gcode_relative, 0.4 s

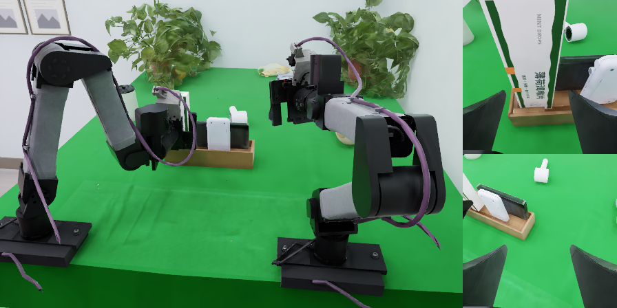R 282 -217 213, 88 41 -25, 42 -91 1, 86. L 355 80 109, 100 -5 -4, -5 -100 -2, 86. Camera -600 -190 584, 87 11 -49, 12 -99 -1

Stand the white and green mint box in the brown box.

T1 G91 G1 X0.0 Y0.0 Z0.0 A0.0 B0.0 C0.0 S86.8
T2 G91 G1 X-42.9 Y-0.8 Z35.9 A0.1 B0.2 C0.0 S86.6
